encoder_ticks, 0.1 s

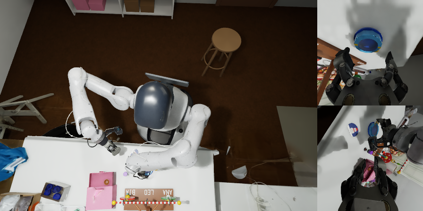R joints -59 23 77 -132 -92 -36 -36, 315 -197 194, 28 63 -72, 35 63 69, 24. L joints -41 -98 38 -85 -20 -30 -66, 372 7 52, 7 26 -96, -97 25 -1, 95. Camera 328 77 1340, -31 -8 -95, -25 97 0
1376,2305,2923,543,1006,1641,1643,24,1583,935,2480,1082,1819,1709,1302,95

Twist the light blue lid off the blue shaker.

1375,2307,2924,543,1007,1643,1643,24,1591,911,2482,1109,1808,1702,1284,97
